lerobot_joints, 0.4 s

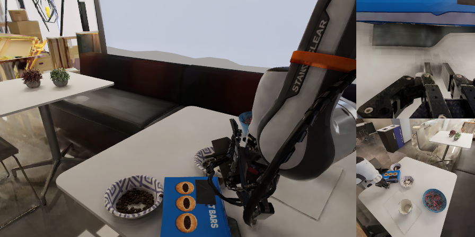R joints 20 28 -1 -146 41 178 122, 418 91 17, 5 3 -100, 59 -81 0, 20. Camera 324 506 445, 53 -74 -41, -81 -58 -1
{"j1.pos": 20.5, "j2.pos": 28.1, "j3.pos": -1.2, "j4.pos": -146.2, "j5.pos": 40.8, "j6.pos": 177.8, "j7.pos": 122.1, "grip.pos": 23}

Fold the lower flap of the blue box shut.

{"j1.pos": 24.0, "j2.pos": 28.8, "j3.pos": -2.5, "j4.pos": -145.2, "j5.pos": 40.7, "j6.pos": 177.3, "j7.pos": 125.5, "grip.pos": 23}
